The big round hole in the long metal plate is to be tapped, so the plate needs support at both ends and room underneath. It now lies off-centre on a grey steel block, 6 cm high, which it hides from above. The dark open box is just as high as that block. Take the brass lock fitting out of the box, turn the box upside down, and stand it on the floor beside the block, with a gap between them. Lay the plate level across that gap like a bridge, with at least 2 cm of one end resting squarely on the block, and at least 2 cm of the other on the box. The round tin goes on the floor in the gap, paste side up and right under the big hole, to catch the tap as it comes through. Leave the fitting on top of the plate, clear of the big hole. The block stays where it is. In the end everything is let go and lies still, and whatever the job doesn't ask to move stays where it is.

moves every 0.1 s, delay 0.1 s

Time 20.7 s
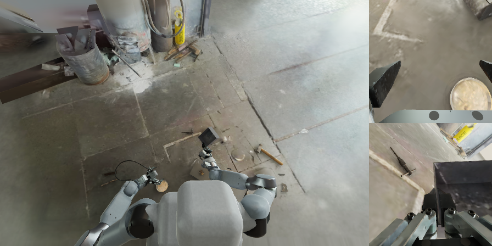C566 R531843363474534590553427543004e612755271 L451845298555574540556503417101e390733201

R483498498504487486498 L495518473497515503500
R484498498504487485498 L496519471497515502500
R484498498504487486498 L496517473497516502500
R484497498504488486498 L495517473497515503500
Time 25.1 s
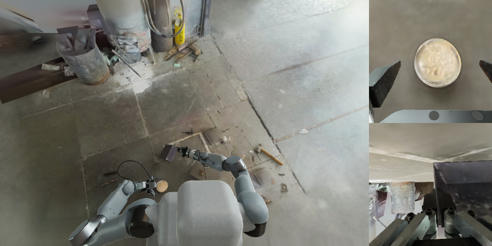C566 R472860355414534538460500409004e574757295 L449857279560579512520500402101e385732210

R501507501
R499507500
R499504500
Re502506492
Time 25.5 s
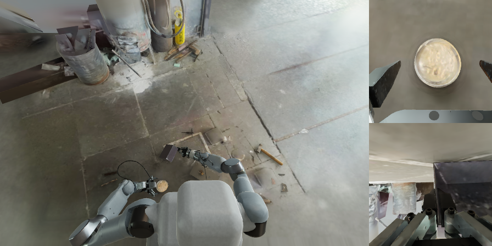C566 R472862356414535538459500409004e572760292 L449857279560579512520500402101e385732210

Re504505493
hold
hold
hold
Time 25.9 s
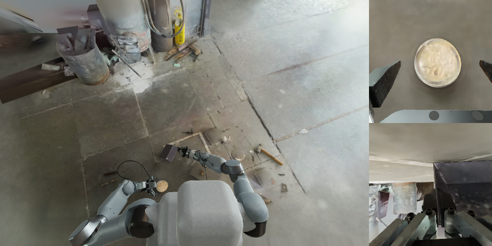C566 R472862356414534539459500409004e572761290 L449857279560579512520500402101e385732210

hold
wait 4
R499500500500500499540
R500500500500500499540
R501500499500499499540
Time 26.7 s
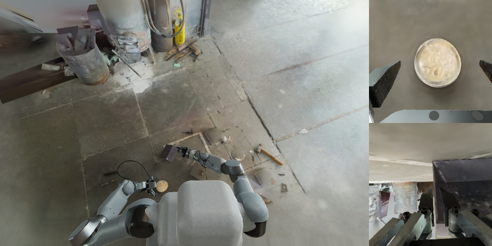C566 R471861355414533539458500409031e572761290 L449857279560579512520500402101e385732210

R503502500500500499530
R502502500500500499517
R500501499500500500508
hold
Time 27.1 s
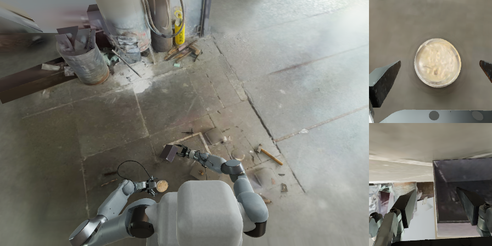C566 R472862356414534539458500409059e573760290 L449857279560579512520500402101e385732210

hold
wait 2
R504503498499500498500
R507505497499500497500
R513506494498500495500
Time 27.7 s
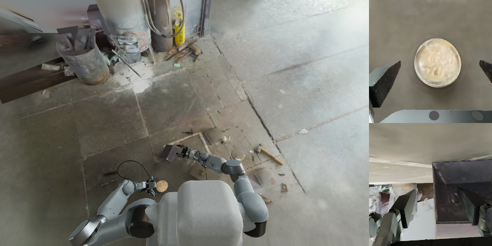C566 R474863355415536539458500409060e575760291 L449857279560579512520500402101e385732210

R517507493497500494500
R517507492497499493500e524496498
R516507492497499493500e522497496
R515504494497501495500
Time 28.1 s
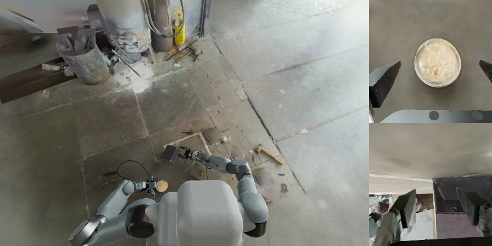C566 R482868352420547537459500409060e583758291 L449857279560579512520500402101e385732210

R515506491497500494500
R516506492497500493500
R516506493497500494500
R516504492498499495500
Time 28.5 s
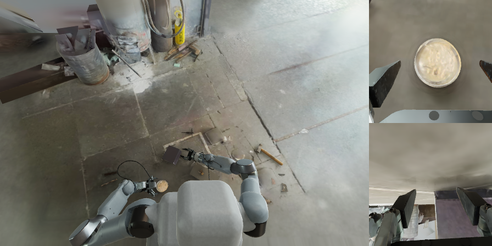C566 R489872348425557534458500409060e590755291 L449857279560579512520500402101e385732210

R517503492498499496500
R515494494
R514487495
R507476497
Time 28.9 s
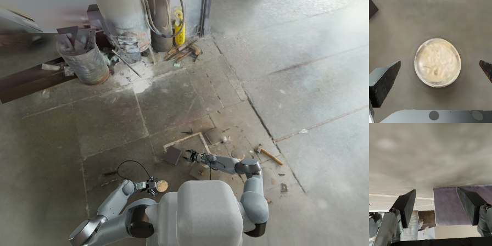C566 R496870345427560533459500409060e596752291 L449857279560579512520500402101e385732210

R502468497
R497476499
R497490499
hold
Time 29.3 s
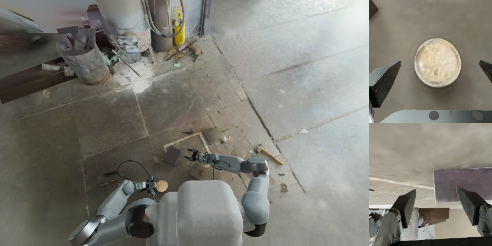C566 R497862344427560533459500409060e603747292 L449857279560579512520500402101e386732210

hold
hold
R508492499497501501500 L502508500
R516485498493502502500 L505515501
R524478499491503503500 L508520501
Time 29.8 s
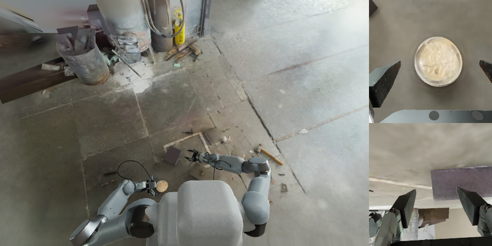C566 R501861343427561530458494410060e607745291 L449860279560579512519500402101e387735210

R525474499490503505500 L508522501
R526474497490503505500 L507523502
R515483500494502503500 L505515501
R516486498494502503495 L502510501
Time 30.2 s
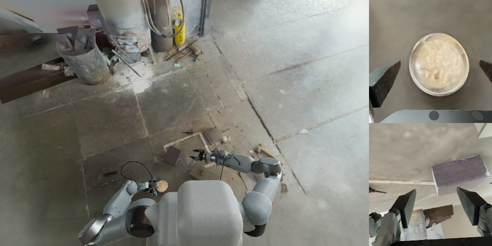C566 R511853342425561526455481413060e617738289 L452868279560579512519500402101e391741211

R524486494491503504495 L501509501
R535486495489504504500 L502510500
R521490499494502503500 L502507500
R519491498494502503493 L501506500
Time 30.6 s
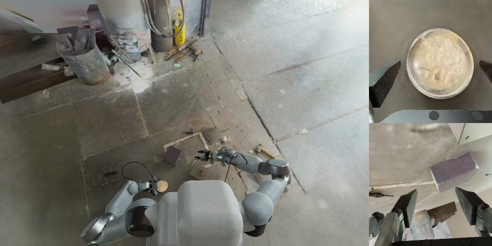C566 R521848339423560521453468418056e624733285 L452871279560579512519500402101e393744212

R525490494491502504493 L501506501
R537491495490503503495 L501506501
R524494499494503502500 L502504501
R520495500495503502500 L502503501
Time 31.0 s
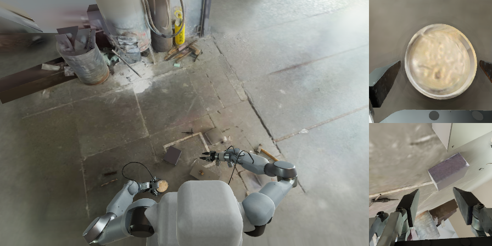C566 R531845335420558516452456424050e628729282 L451873279560579512519500402101e394745212

R521493496493502503500 L502503500
R518497499496502501500 L502502500501500499474
R507499503e503501495 L502501501501500499474
R498498502 L501501501500499500481
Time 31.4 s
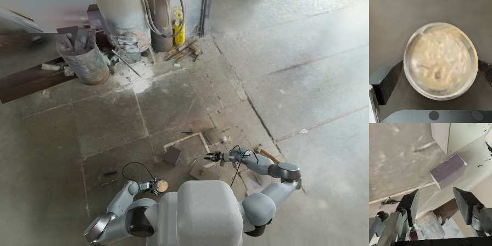C566 R537843334419557514452450428050e630728280 L452874279560579512519500402092e394746212

L501501501500499500487
L502500501500500500487
L501500501500500500487
L501497501
L501493501
